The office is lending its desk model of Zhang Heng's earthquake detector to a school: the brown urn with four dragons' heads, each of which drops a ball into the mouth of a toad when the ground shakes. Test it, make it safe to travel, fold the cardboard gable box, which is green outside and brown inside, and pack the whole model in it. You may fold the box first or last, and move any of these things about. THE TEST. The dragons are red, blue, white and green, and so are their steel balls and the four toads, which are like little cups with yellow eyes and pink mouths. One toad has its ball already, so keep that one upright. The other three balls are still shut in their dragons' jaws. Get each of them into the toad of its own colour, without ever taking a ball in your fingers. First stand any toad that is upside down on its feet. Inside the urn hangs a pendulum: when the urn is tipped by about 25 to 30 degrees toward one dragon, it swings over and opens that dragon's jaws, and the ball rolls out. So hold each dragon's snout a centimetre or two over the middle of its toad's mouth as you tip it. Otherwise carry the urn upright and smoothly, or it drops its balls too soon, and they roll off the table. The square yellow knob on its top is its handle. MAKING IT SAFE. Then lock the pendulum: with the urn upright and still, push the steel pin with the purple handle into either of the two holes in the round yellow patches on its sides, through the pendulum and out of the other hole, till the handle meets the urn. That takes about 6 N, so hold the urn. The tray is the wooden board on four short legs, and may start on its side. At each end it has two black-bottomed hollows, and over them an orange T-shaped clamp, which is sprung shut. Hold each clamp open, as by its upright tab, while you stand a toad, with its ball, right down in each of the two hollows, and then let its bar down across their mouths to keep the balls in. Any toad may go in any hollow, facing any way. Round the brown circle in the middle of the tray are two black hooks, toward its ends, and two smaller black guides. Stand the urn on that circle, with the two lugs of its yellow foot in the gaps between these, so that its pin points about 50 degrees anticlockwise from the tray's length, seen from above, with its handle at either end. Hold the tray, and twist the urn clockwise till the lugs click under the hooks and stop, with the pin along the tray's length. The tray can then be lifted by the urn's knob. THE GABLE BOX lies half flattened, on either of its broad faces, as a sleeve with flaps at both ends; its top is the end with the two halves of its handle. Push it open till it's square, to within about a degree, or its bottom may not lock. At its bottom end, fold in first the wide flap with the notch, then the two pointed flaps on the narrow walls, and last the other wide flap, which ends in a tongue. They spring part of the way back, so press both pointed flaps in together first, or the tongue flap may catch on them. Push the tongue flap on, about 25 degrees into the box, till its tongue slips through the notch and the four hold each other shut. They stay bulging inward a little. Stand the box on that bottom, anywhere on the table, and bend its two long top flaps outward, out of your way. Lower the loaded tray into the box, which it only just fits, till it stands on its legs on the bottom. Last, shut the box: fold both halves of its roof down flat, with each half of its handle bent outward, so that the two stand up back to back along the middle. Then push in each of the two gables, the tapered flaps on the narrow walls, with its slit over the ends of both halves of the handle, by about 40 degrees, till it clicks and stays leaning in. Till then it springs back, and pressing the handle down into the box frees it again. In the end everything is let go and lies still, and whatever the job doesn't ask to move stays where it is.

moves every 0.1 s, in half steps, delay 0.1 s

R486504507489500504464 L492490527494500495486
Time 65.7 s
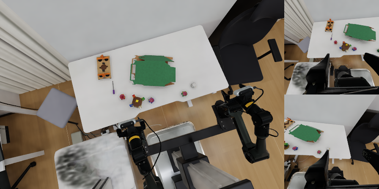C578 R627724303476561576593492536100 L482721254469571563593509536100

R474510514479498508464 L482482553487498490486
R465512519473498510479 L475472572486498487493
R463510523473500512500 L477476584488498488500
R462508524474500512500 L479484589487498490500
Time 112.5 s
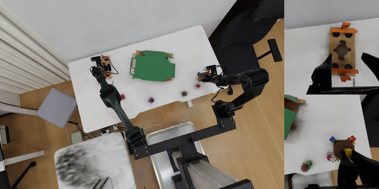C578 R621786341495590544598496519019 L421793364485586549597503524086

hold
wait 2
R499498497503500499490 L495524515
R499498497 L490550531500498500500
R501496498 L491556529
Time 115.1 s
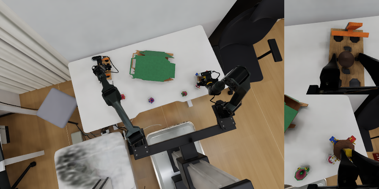C578 R617788338505579561596480518019 L420801369486587547597502525066

R512492492513502491490 L491464514505500504490
R512490492516502490490 L491470514505500504490
R512490492517502488490 L493480510
R512490492517502488490 L495488506
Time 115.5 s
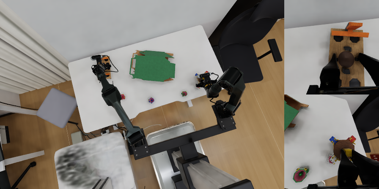C578 R616788337507576565596476517019 L420798370485587548597502525066

R514490493517502488490 L497492505
R514488498515502491490 L497494505
R514488502511502494490 L498496504
R514488504508502497490
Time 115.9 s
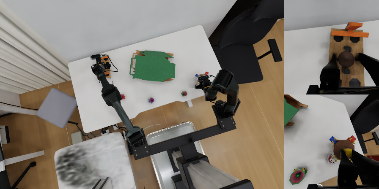C578 R616788336511572569594471515019 L419797370485586549597503525066

R514488504506502496490
R514488504506502496490
R514490504504500495490
R512490503
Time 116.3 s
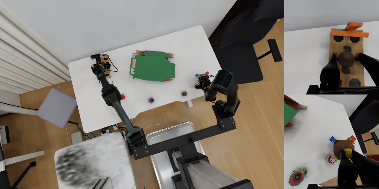C578 R616788336511571570595471514019 L419797370485586549597503525066

R509494500
R505496498
hold
hold
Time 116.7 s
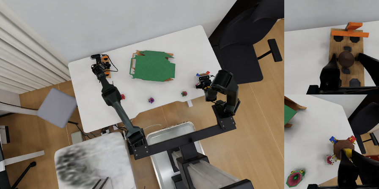C578 R617787336512570571594469514019 L419797370485586549597503525066

hold
hold
hold
R501498507493500506490 L501472498502496501490
R506496511486500511490 L502442496504490502490
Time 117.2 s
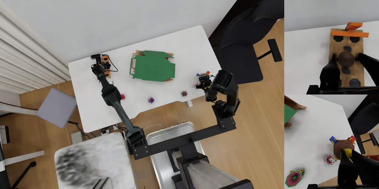C578 R618787337512570571594469514019 L419797370485586549597503525066

R508498512481500513490 L501422498505486503490
R507502510474498514490 L511412501506486505490
R502504510471496515490 L527412499505488504490
R500504509474494514490 L536430494504492502490
